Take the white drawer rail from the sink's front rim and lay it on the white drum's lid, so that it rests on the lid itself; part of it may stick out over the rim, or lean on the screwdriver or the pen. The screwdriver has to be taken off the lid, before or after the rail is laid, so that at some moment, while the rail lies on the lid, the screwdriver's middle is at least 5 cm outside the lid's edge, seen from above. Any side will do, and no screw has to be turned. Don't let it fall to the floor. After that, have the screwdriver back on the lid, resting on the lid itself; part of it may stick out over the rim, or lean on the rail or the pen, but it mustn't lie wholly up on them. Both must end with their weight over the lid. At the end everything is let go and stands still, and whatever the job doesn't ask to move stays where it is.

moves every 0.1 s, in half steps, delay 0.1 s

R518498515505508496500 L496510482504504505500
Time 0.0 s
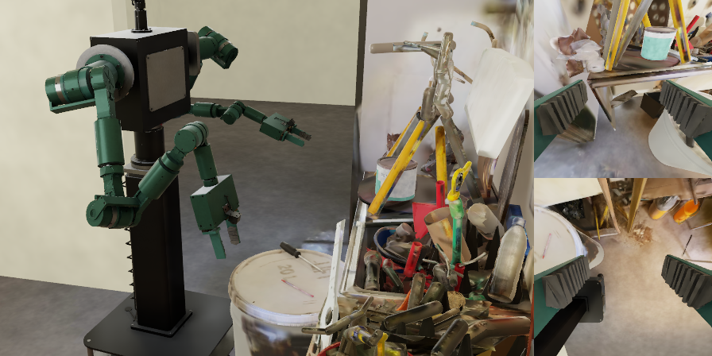C520 R474672582523597492465500406080e411649587 L536667806587536467465500406080e405647856

R532500531509516495500 L490522467509506512500
R551500547512524493500 L486530450514510516500
R561498557516530492500 L483538436516512520500
R567496561517532489494 L480542427516514522495
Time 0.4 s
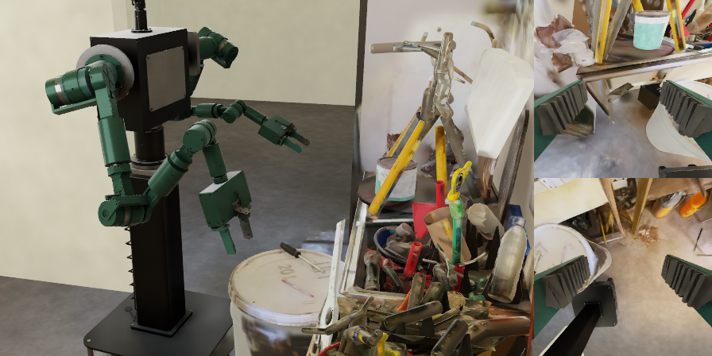C520 R484672591528596496451511414080e417650595 L533673795580548465458504409080e413651854

R568496563516532490494 L479544420519514523495e578542476
R568498563516530490493 L479544418519514523493e586544460
R567498561517530489495 L479544418519514523494
R567498561517532489493 L479544418519516523493
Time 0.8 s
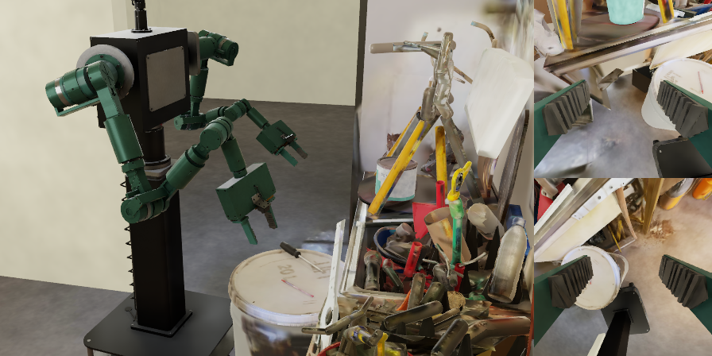C520 R499671604535594501433526430072e425649610 L529682778567565465448508415073e428659846

R567498561516532490495 L481542418519516523494
R568498563516530490494e523490562 L479544420519514523493
R568498563517530489495e520488561 L479544418519514523494
R566498559517530489493 L479548420519516523493
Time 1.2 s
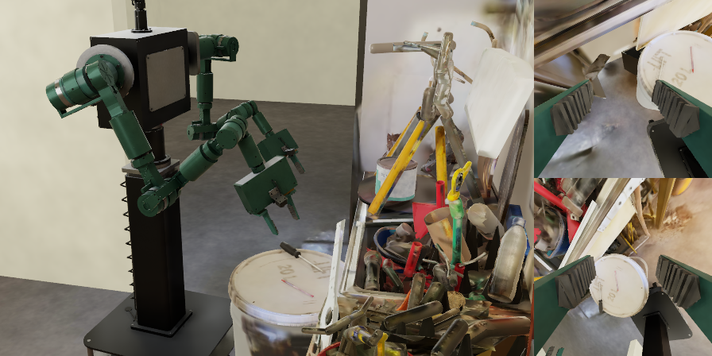C520 R512670615542591502423537449066e430648622 L524690763553578467438509422066e442664831

R565498561517532489495 L482548421519516523495
R565498561516532490494 L484554427520514525494e575494432
R567498561516530490495 L485558429519514523495e575488438
R568500558516530490500 L489564436519516523500
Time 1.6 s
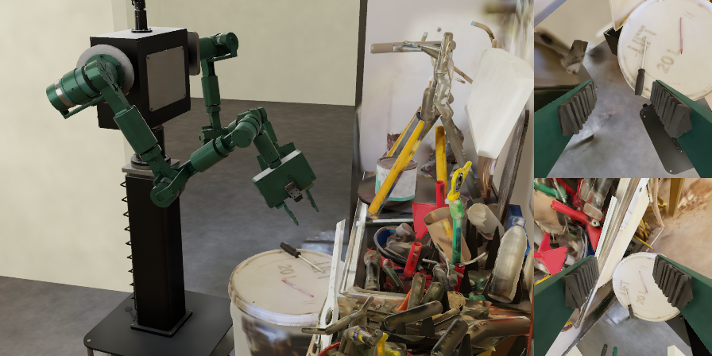C520 R527669627550586502417549474059e434644636 L520701746534590474428508431058e455664815

R568504558517530489500e513480536 L492568443519514523500
R569512556517532489500e512482521 L494570455516512522500
R571520549516530490500 L499570468516512520500e560478461
R562530535514526491500 L502564482511508513500e549484482
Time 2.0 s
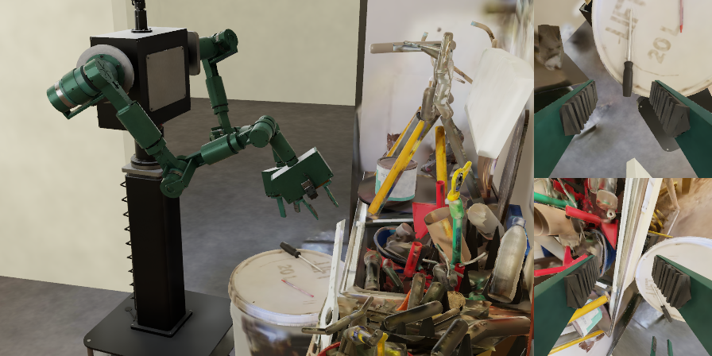C520 R542670639558582500418558501058e437639644 L518716735517597483420503440057e467660803

R552536521512524493500 L508556493506504506500
R537540508508516497500e510496475 L506546500
R524536502504506499500e509502461 L504538501
R510522492 L501522502
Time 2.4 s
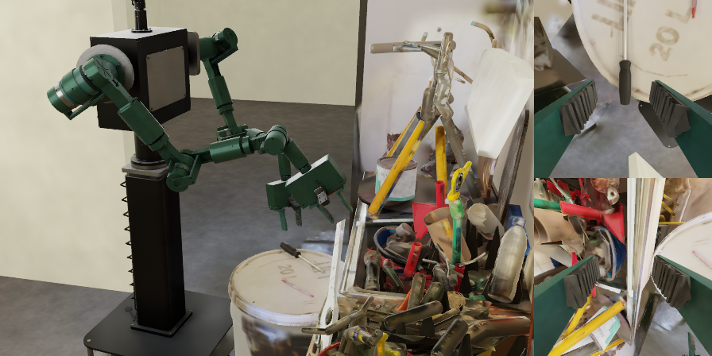C520 R553677643561579498422561516058e439636645 L520728732512598486418502443057e473658801

R501508496 L499508504e507500508
R497504499 L499502504e507500508
R497504499 L499502504
L498502505
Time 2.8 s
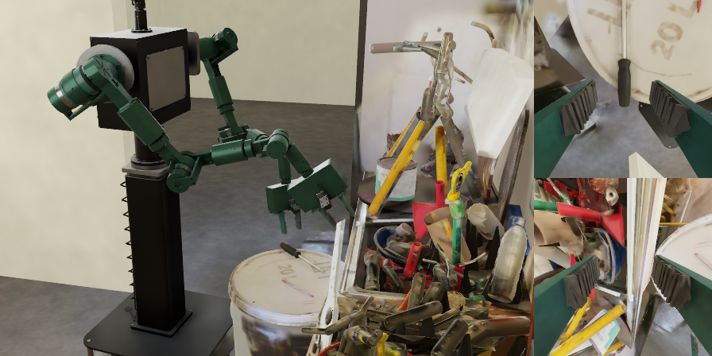C520 R554678643561579498422561517058e440636643 L519729732512598487418502443057e473658801

L498502505
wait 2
R504520501498500501512 L499514503499500498500
R508542499498500501512 L497526503497500497500
R511552500501500502509 L495532504
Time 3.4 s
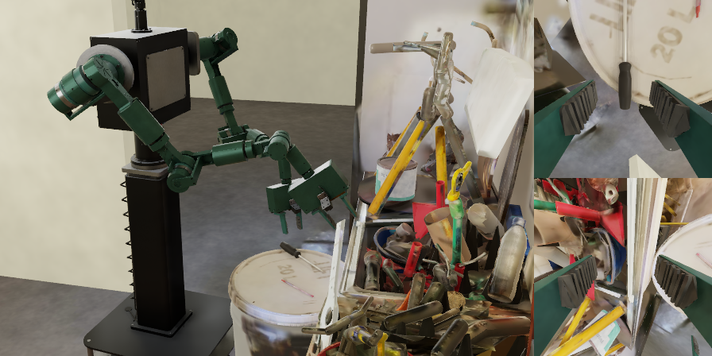C520 R555682643561579498422561516069e440636642 L520730732513598485418502443057e473658802

R515554499e510496475 L494536506497500499500
R516552498e515490471 L499536503495500498500e501504521
R518548498499500503500 L499538503497502497500e503504520
R519540499 L501536502
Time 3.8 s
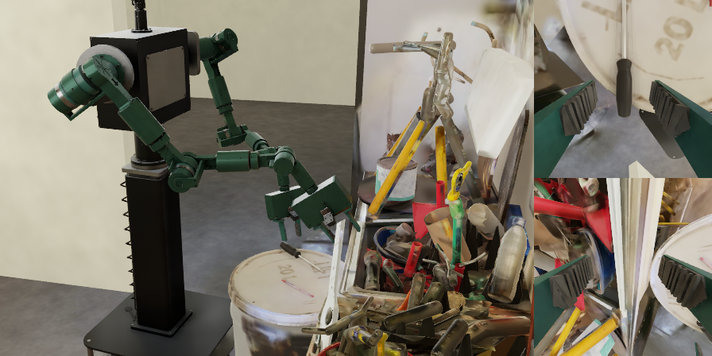C520 R558694643560580498421559517072e442635639 L520738732515597482418502443057e472659805

R521530499 L502534499
R516522496 L503530497
R512514498 L502524495
R506510500 L502520495
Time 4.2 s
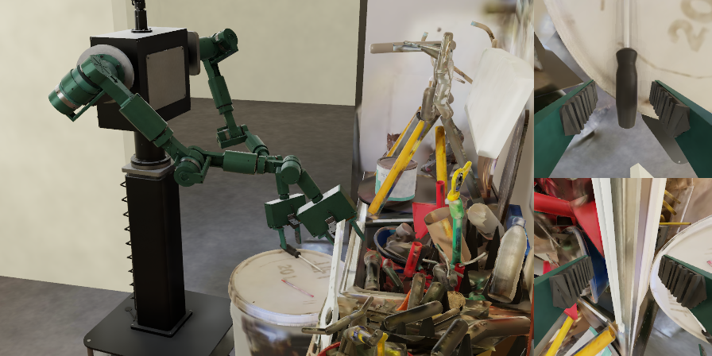C520 R561699643559580498421559517072e446631638 L520745733515597483418503443057e472659805

R502508499 L503518497
R498508501500500500490 L503514497e511498502
R498508501500500500490 L501510497e512498504
R498502501500502500485e498504488 L499508496497500499490
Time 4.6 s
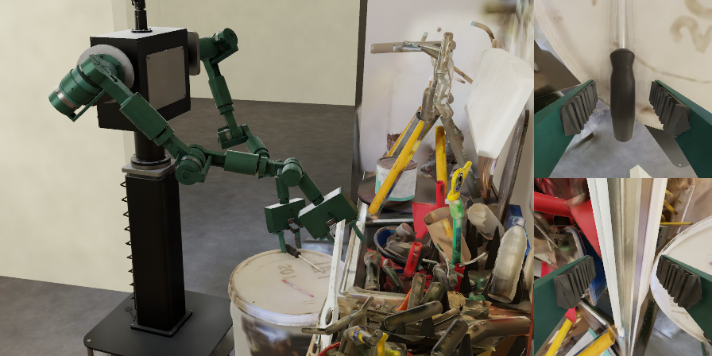C520 R561700643560580498421559517064e447630637 L520748731515597482418502443057e473658803

R496494501500500500489e495508487 L500508500498500501490
R496492499500498500481 L500506500500500500481
R496492499500500500485 L500502500500500500485
R496492499500500500479 L500500500500500500476
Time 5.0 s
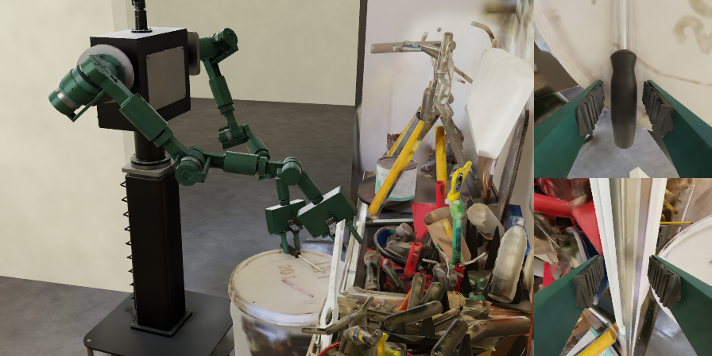C520 R561699643560580498421559517045e446631636 L520749732515597482418502443039e474658803

R494492502500500500484 L500500500500500500481
R496496501500500500475 L500500500500500500486
R498500501500500500480 L500500500500500500486
R500502500500500500489 L500500500500500500486
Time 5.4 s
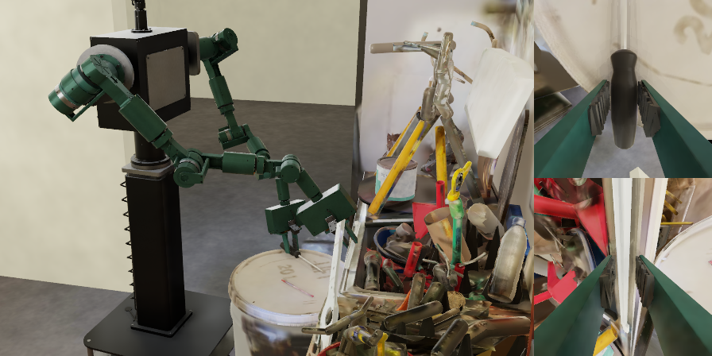C520 R560697643560580498422560517016e445632636 L520749732515597482418502443029e474658803

R500502500500500500494
R500502500500500500494
R498502501500500500494
R494488500500500500485 L500484500
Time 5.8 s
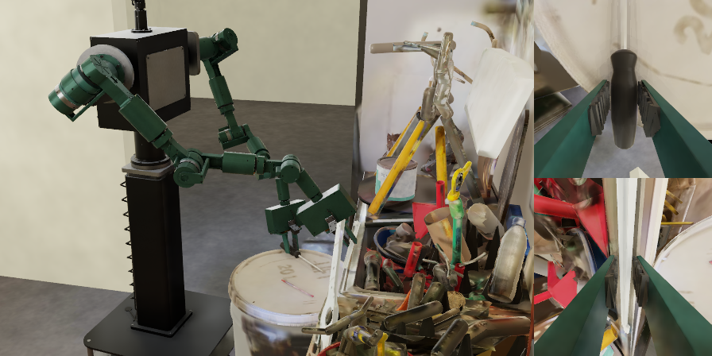C520 R561697643561579498422560517016e444633636 L520749732515597482418502443029e474658804

R488474502 L500470500
R475466507 L501456504e514500520
R465460509e474530492 L503446509e517500524
R465470509e475528490 L505452515
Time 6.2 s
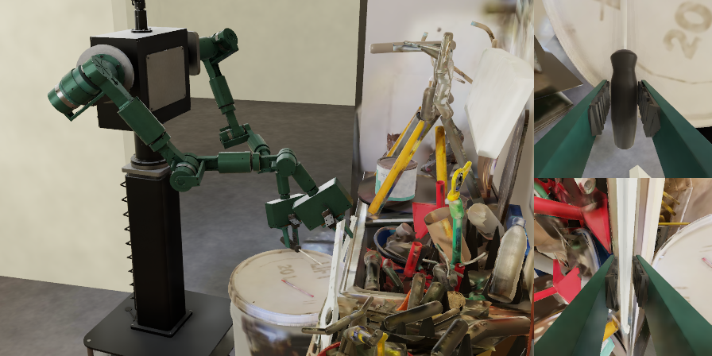C520 R555691644560580498422559518016e441636636 L520740732515597482418502443029e476658806

R469478507 L505462513
R482490504 L503482508
R496498501 L501496502
hold
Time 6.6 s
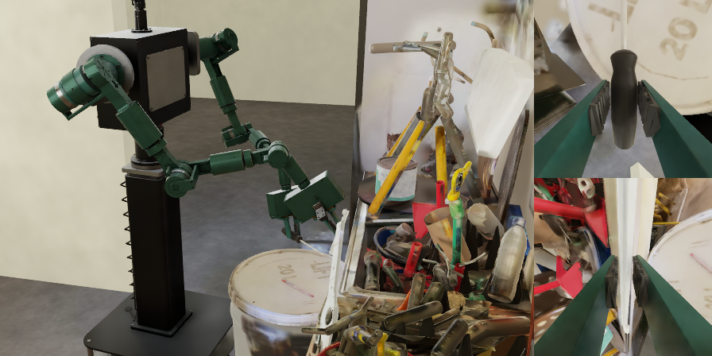C520 R551689645560580498421559517016e438640635 L521735733515597482418502443029e477658809

hold
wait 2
R477504513 L504498516
R456508527 L507498530
R433516544500496506490 L511498547
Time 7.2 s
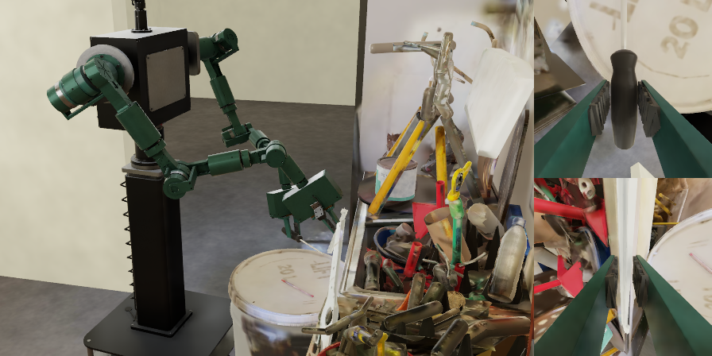C520 R547689647560580498421559517016e434643636 L522735736515597482418502443029e477659812

R421516552501490508490 L513496559
R416524556502482512490e456534495 L516496573
R414534555502478516490e463528486 L519496580
R416544550502476516490 L519498580
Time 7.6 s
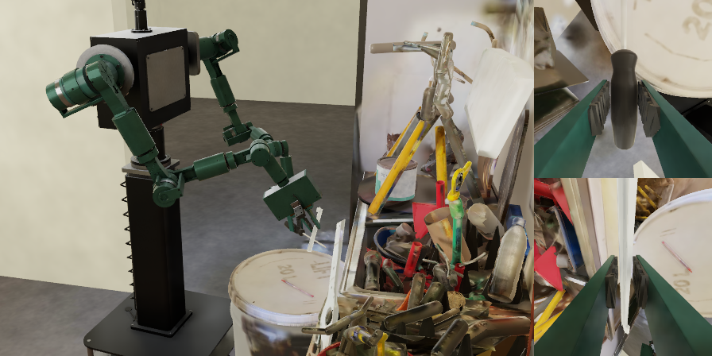C520 R530694659552585505415552509016e426649638 L525734750515597482418502443029e477660823

R420552550502476516490 L517498577
R427566546502476516490 L515498569
R434572541502476516490 L514498563
R443582536502476516490 L513498553
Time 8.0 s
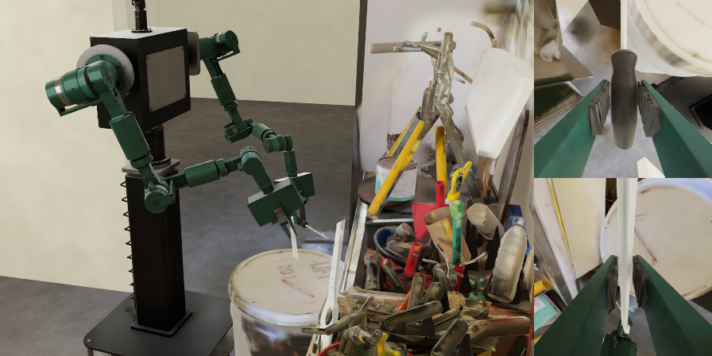C520 R514707669540590514409542493016e420653636 L529734765515597482418502443029e477660835

R450588531502476516490 L511498547
R455592527502478516490 L507498538
R460594525502478516490 L507498531
R467590521502478516490 L504498516
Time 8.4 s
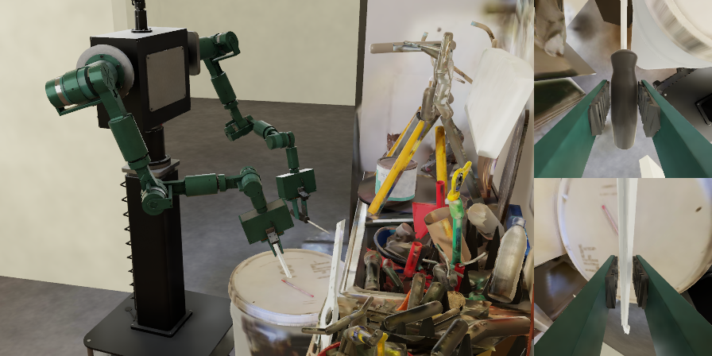C520 R504727675526594521407530477016e420653636 L530733773515597482418502443029e477659842

R475586518501480515490 L502500506
R483576512501490508490
R490566508
R498552505
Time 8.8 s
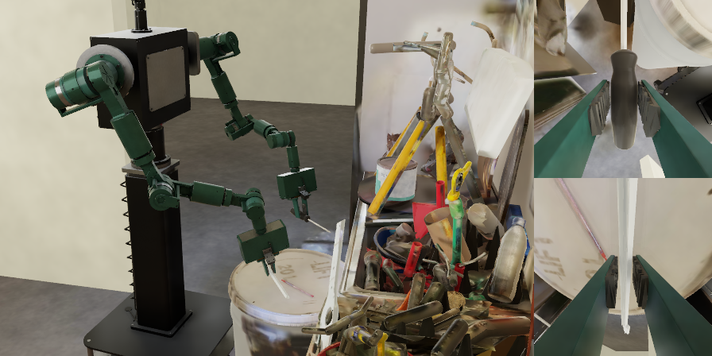C520 R500744677517596523408524469016e424650637 L531733774515597482418503443029e477659843

R499544503
R503530501
R501520502
R500510500
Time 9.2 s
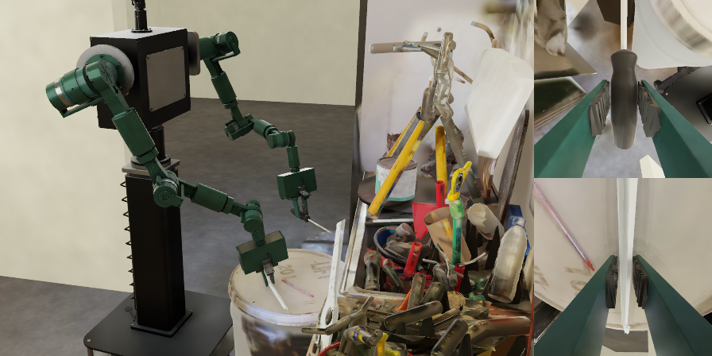C520 R500751677517596523408524469016e427648638 L531733774515597482418503443029e477659843

hold
hold
hold
R501498502500500500514
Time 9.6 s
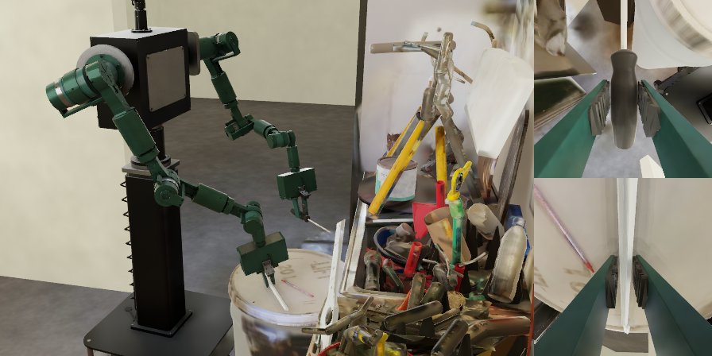C520 R500751677517596523408524469016e427648638 L531733774515597482418503443029e477659843

R500498500500500500508
R500496500500500500515
R500496500500500500508
R496478495500500500505
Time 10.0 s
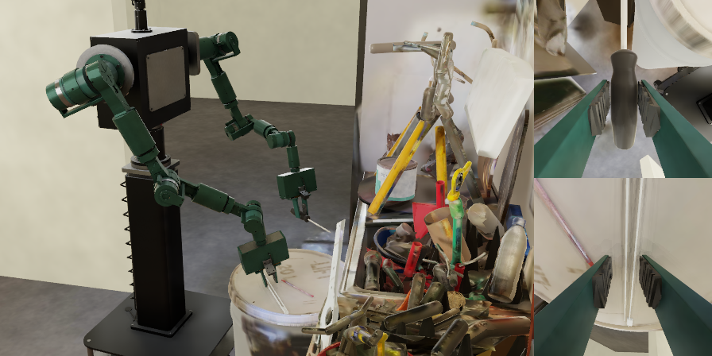C520 R501750678518596524408525469034e426649638 L531733774515597482418503443029e477659843

R492460490
R483446476
R477434466
R469434450
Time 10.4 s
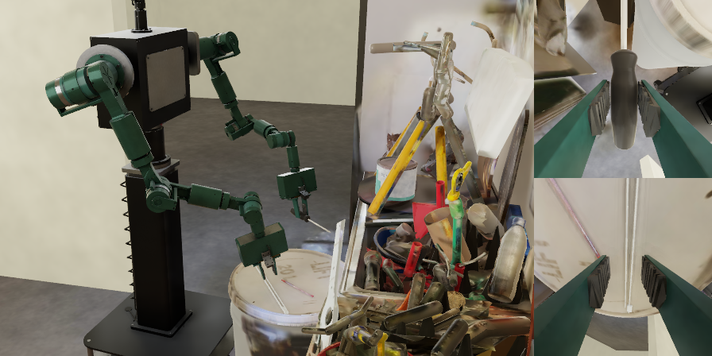C520 R498739673518595524408525469034e420653633 L531733774515597482418503443029e477659843

R465434438
R464444436
R465450440
R470460447
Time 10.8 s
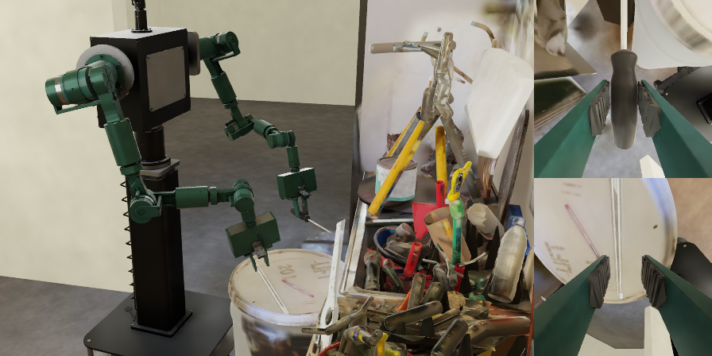C520 R492727663518595524408525469034e412658624 L531733774515597482418503443029e477659843

R474466452
R478474463
R483480470
R492488484
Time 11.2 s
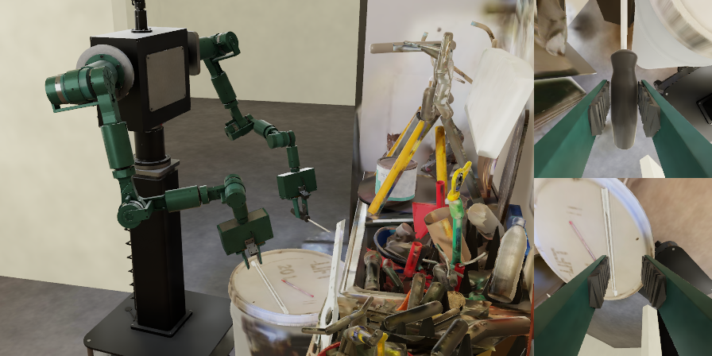C520 R487720653518596524408525469034e408659616 L531733774515597482418503443029e477659843

R498496494
hold
hold
L495500474
L490502450
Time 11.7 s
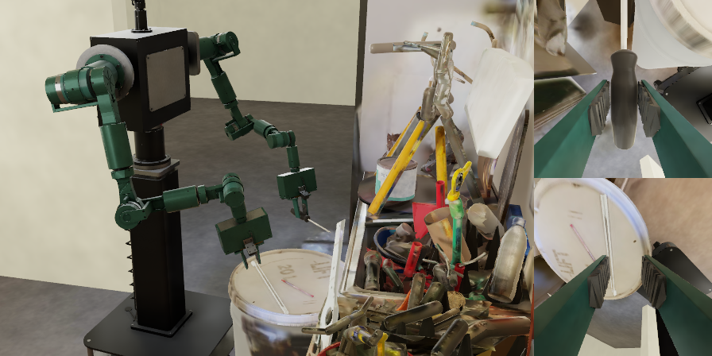C520 R486720652518596523408525469034e407659615 L530733773515597483418503443029e477659840

L485504424
L486504409
L484502397
L485502395
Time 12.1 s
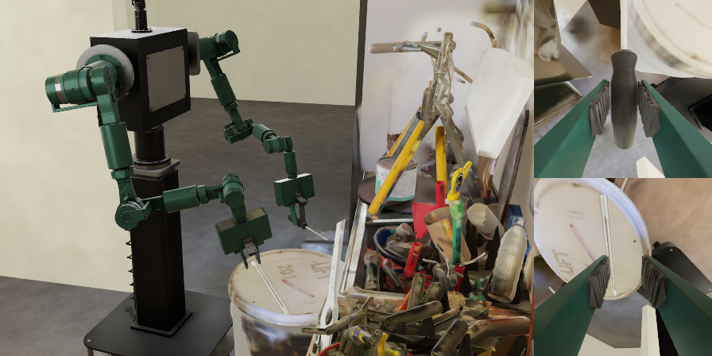C520 R486720652518596523408525469034e407659615 L527735756515597483418502443029e478660827

L484502393
L482502394
L485508399
L485512407
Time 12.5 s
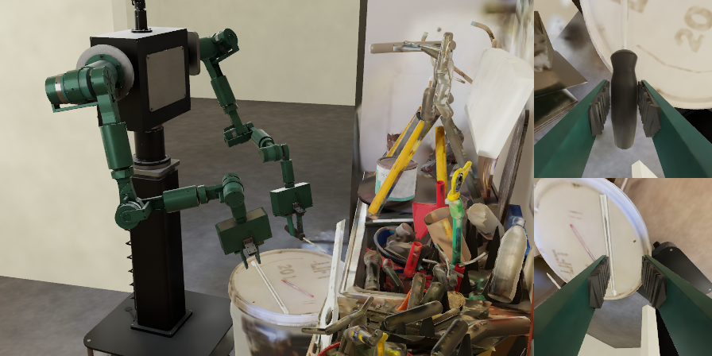C520 R486720652518596523408525469034e407659615 L523736734515597483418502443029e478658809

L490528431
L493542451
L495544474
L498542490
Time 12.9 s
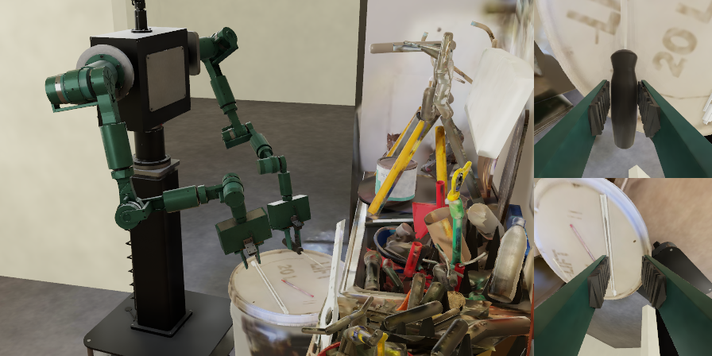C520 R486720652518596523408525469034e407659615 L522744724515597483418502443029e478655798

L501530496
L499520498
L500510500
hold
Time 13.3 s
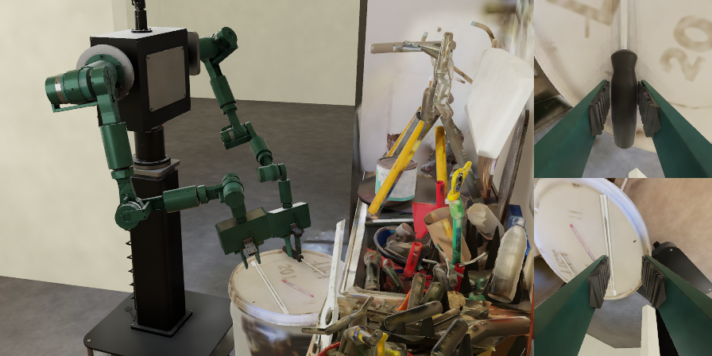C520 R486720652518596523408525469034e407659615 L522749723515597482418502443029e477654795

hold
hold
L499500498500500500514
L499498498500500500505
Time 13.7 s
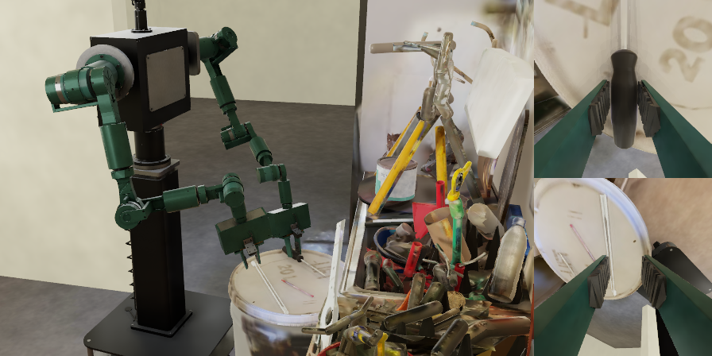C520 R486720652518596523408525469034e407659615 L522749724515597482418502443033e477654795

L500498500500500500516
L500498500500500500512
L497482503500500500508
L494464506
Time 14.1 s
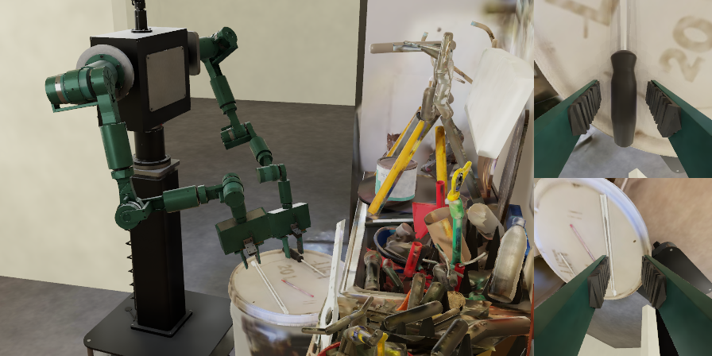C520 R486720652518596523408525469034e407659615 L521747723515597482418502443049e478654797

L495446517e513510540
L496436529e515510548
L503432544
L507430553
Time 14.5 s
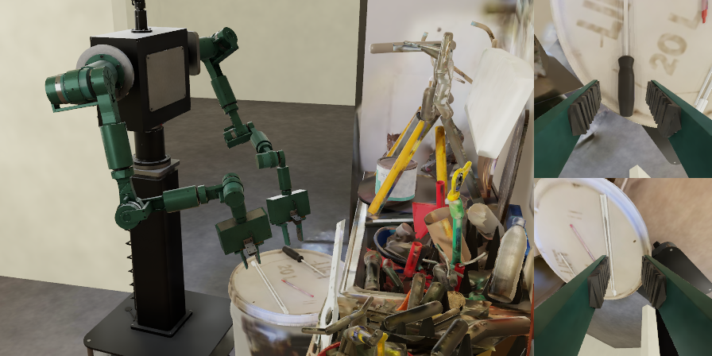C520 R486720652518596523408525469034e407659615 L521735726515597481418502443049e480656803

L512438555
L513448553
L513458548
L512464545
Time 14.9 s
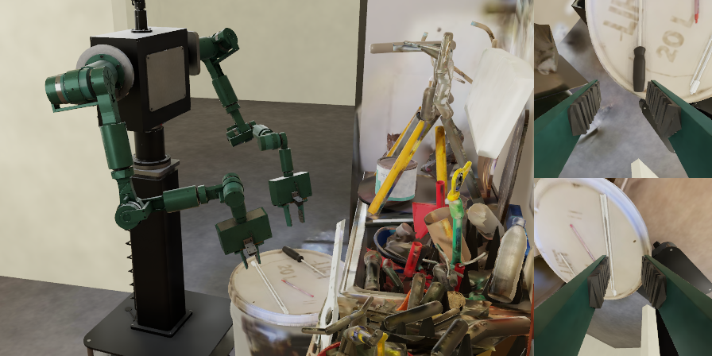C520 R486720652518596523408525469034e407659615 L524722738515597482418502443049e482658814

L509472535
L508478529
L505488515
L502498506
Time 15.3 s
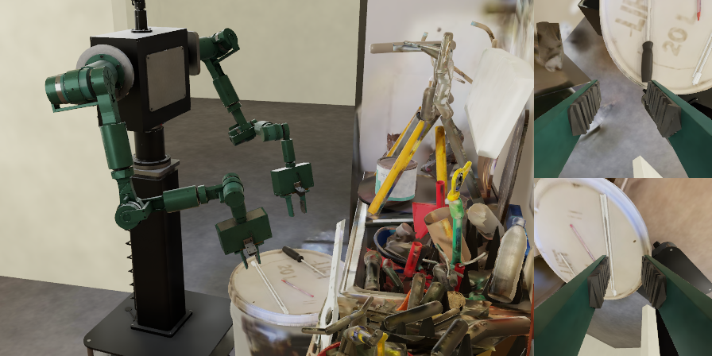C520 R486720652518596523408525469034e407659615 L526717744516597482418503443049e483658818

hold
hold
hold
hold
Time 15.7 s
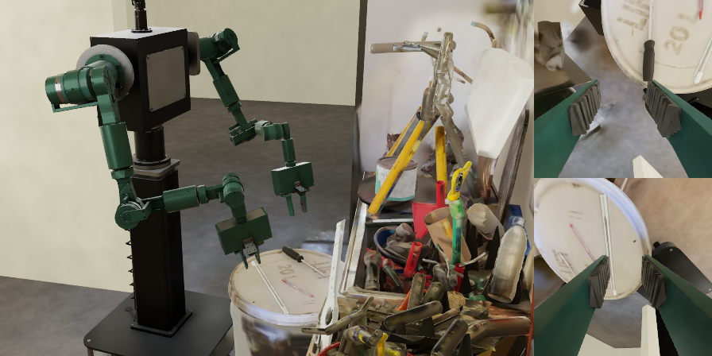C520 R486720652518596523408525469034e407659615 L526717744515597482418502443049e483658819

hold
hold
hold
hold
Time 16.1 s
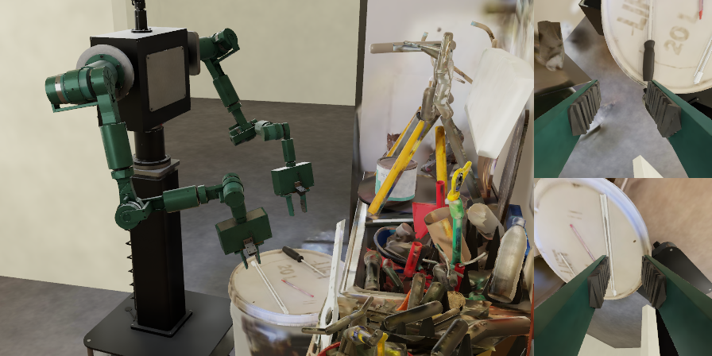C520 R486720652518596523408525469034e407659615 L526717744515597482418502443049e483658819

hold
hold
hold
hold
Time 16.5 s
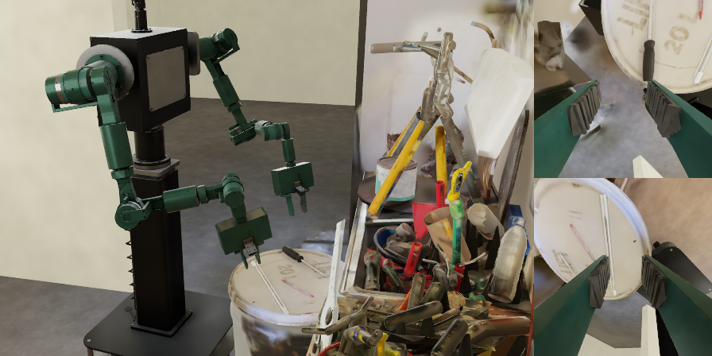C520 R486720652518596523408525469034e407659615 L526717744515597482418502443049e483658819

done
